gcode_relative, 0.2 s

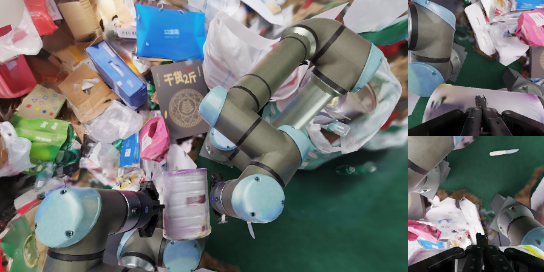R -22 8 638, 18 13 -98, -46 89 3, 1. L 103 76 694, -22 -5 -97, 40 -92 -4, 0. Camera 12 -14 1308, 8 -21 -98, -94 -35 0

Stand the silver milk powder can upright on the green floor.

T1 G91 G1 X-8.8 Y-3.1 Z-7.0 A1.0 B-0.3 C0.1 S0.0
T2 G91 G1 X-8.9 Y-3.6 Z-6.0 A0.6 B-0.2 C0.0 S0.0
